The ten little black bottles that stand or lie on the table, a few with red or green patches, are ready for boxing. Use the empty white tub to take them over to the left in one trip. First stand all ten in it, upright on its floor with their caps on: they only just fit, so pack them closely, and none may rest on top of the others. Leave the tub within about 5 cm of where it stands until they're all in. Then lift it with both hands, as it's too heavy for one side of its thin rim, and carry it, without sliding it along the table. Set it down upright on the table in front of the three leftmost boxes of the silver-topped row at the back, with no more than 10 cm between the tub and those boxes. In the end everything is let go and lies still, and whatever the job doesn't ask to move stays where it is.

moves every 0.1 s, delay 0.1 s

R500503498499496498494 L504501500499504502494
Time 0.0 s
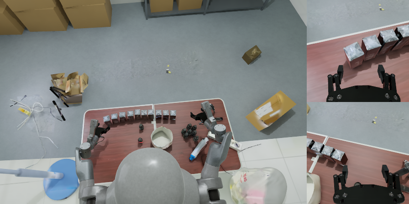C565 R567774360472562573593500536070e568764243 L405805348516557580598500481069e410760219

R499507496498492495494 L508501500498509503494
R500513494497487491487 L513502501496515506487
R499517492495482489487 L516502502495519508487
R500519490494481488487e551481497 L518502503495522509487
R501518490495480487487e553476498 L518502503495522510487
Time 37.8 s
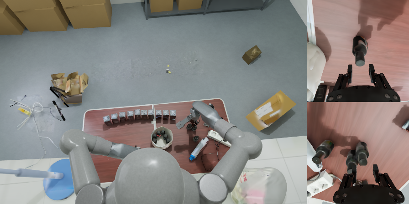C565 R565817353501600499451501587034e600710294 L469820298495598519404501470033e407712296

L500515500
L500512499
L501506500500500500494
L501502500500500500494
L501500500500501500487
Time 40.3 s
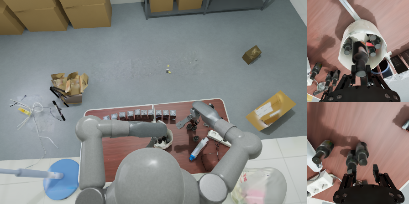C565 R565817353501600499451501587034e600710294 L506791319507600506419502558020e431693305

hold
hold
R500506499 L500509500
R501512499 L500519500
R501517498 L499533499
R501518498 L499540499e502537498
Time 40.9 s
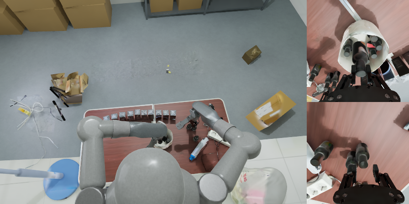C565 R566821353501600500451501587034e599712295 L507798320507600506419502558020e432698304

R500515498 L498540498e500540496
R500511499 L500537496
R500505500500499500494 L497533497
R500502500500499500494 L493530497
R500500501500500500487 L490527497e493524493
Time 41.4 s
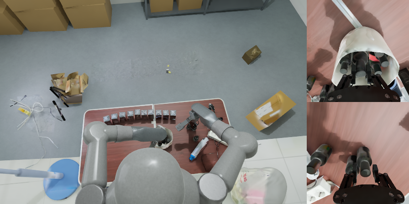C565 R566825352501600499451501587029e597714295 L506815319507600506419502558020e433711303

R499500501500500500487 L490525498e491525493
R499500500500500500487 L493519497
R500499500500500500488 L497512499
R499490501500500500494 L498506501500500500514
R498481501501500500494 L498502500500500500508
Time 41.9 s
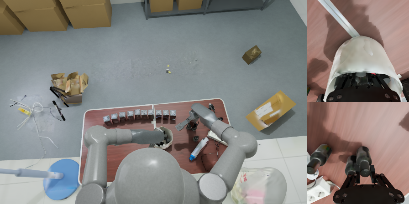C565 R565824351501600498450502587020e598713295 L503823319507600505418503558023e431718301

R497468505501501500494 Le496509497
R496460505501501500504 Le496510496
R490458503501493501500 L500491500
R487460498500486501500 L501480503
R477465492500481501500 L499469506499495500506
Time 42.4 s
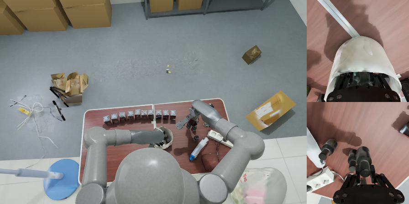C565 R562807350501600498442503581020e601706294 L503819319507600505419502558028e429719300

R469470486500479501500 L496465506498490500506
R464475481499477501500 L488475507497483500500e483496499
R463478481499477501500 L481488505495477500500e480500497
R460482480499476501500 L478496502494475500500
R459484479499476501500e488485513 L477496502494476500500
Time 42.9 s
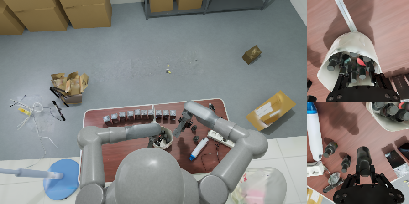C565 R545796340501600495414503551020e600701296 L497809320505600500404505528033e422714300

R459486478499476501500e485483516 L477497502494476500500
R460487480500476501500 L476498502494475500500e480492497
R459491479499476501500 L477498501493475499500e481489497
R459493477499476501500 L474498504494476501500
R461496479499478501500e472486519 L475499503494476501500
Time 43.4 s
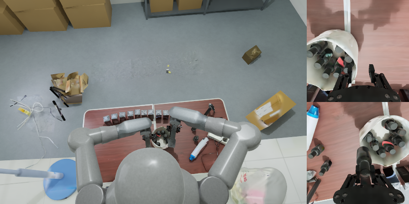C565 R524791327502600493401502510020e591696303 L485808320508599491402507482033e412712298

R464499481499480501500e469484519 L477499501494476500500
R476500489500486499500 L476499501494476500500e479494493
R484501492500491500500 L476499501493476499500e480492493
R493501497500496500500 L475499503494476500500
R497500499e491485504 L476500502495475499500
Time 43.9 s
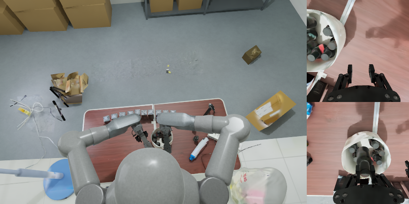C565 R514791321503600492401502489020e582693308 L475808320514598486417503444033e403711294

Re491482503 L480499501496475496500
R501497505 L481500500497475494500
R500499503 L482500500498476494500
R499499502 L481500499498476494500e472502475
Re495488501 L482500500498475493500
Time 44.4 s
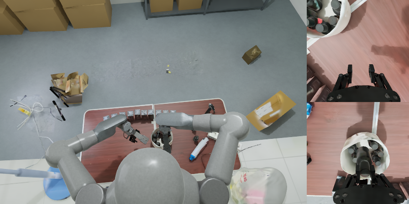C565 R513792321503600492401502488020e579689309 L465807321529595492455506411033e389713282

Re494486501 L480500500498475493500
R501499503 L481500499498476494500
L481500499498476494500
L481500499498475493500
L480501499498475494500
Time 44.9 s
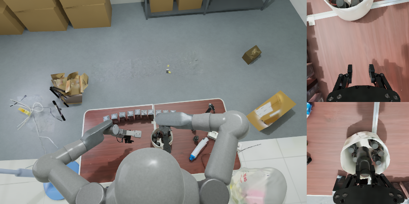C565 R513792321503600492401502488020e578686309 L456807322541591506501507400033e379714268

Re495490501 L480501499498476494500
Re495489501 L482500499498476493500
R501499501 L482501499498478494500
L484501498498481495500
L489500498499487497500e494504482
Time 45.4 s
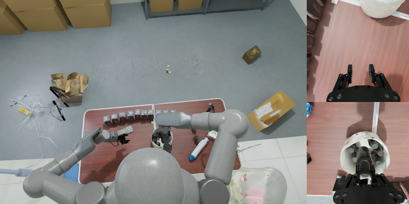C565 R513792321503600492401502488020e577684310 L448807323545587522542502409033e373715256

L493500498499493498500e497504487
L498500498499497498500
L498500499
hold
hold
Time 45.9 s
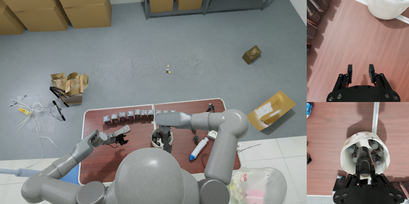C565 R513792321503600492401502488020e576684310 L446807322545586524547500412033e372716252

hold
hold
hold
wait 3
R501510500500497500500
R501521500500494500500
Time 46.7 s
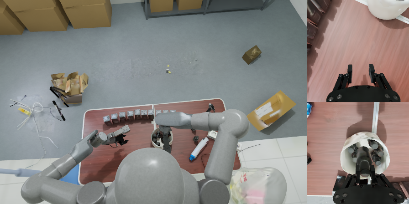C565 R513792321503600493401502486020e576685310 L446807322545586524547500412033e372716252

R502535498499496500500
R501542497
R502538496
R501531497e497527501
R499528497e498526500
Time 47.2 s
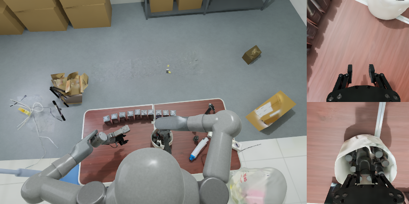C565 R513809322503600493402502483020e572694312 L446807322545586524547500412033e372716252

R498528493
R496528491
R496528491
R497521493
R499515496e499515498
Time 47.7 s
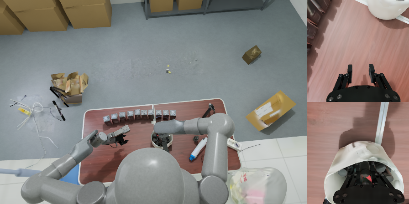C565 R511822318503600492401501483020e569704312 L446807322545586524547500412033e372716252

R500508498500500500514e502511498
R501503497500500500508
hold
hold
R501491501
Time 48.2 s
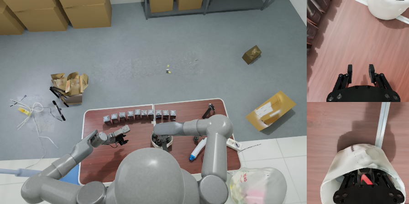C565 R511824318503600493402501483028e570705311 L446807322545586524547500412033e372716252

R500482502
R505469506500501500506
R512461507501502500506
R533474511502505501500e539485486
R551490510503507501500e549494478
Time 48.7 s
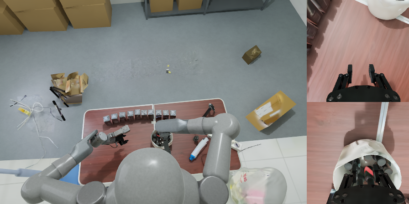C565 R517811320502600494401501485034e579699309 L446807322545586524547500412033e372716252

R562500507502509500500
R560502505501508500500
R561504507502508500500
R560505507502509500500
R560507506502509499500e534505466
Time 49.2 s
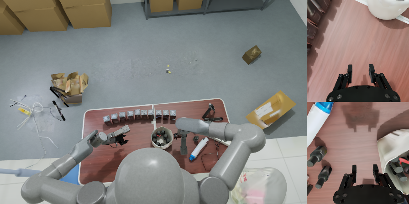C565 R547812325501600497400501500034e600697296 L446807322545586524547500412033e372716252

R561508508502509499500e530507466
R556510504501509500500
R552510504501507500500
R538508501500505500500
R526507500500504500500
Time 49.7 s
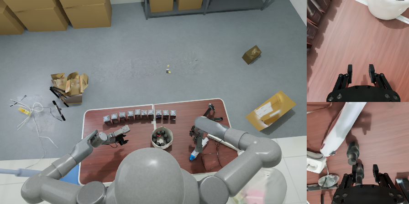C565 R573816330501600500401501512034e611698285 L446807322545586524547500412033e372716252

R512504499
R506502498
R501501498
R501501498
R501501498
R501501498
R501501498
hold
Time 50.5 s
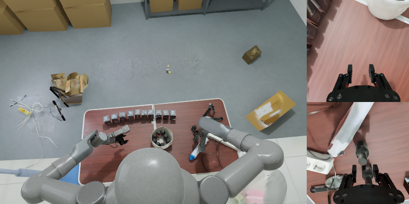C565 R576817330500600501401500514034e612698283 L446807322545586524547500412033e372716252

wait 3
R500506500
R500512500
R500516501
R500517501
R500514501
